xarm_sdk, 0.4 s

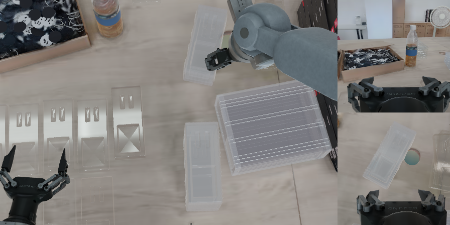R 592 -197 123, 23 6 -97, 21 -98 -1, 82. L 413 220 171, 94 -15 -30, -15 -99 2, 102. Camera 89 -21 1276, 32 -2 -95, -8 -100 0
right.set_servo_cartesian([592.1, -197.0, 122.8, -179.4, -13.8, 11.9])
right.set_gripper_position(683)
left.set_servo_cartesian([413.3, 220.3, 171.0, 175.9, -72.6, -4.7])
left.set_gripper_position(850)

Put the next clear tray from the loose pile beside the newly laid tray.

right.set_servo_cartesian([615.9, -243.2, 118.1, -179.9, -13.6, 12.7])
right.set_gripper_position(698)
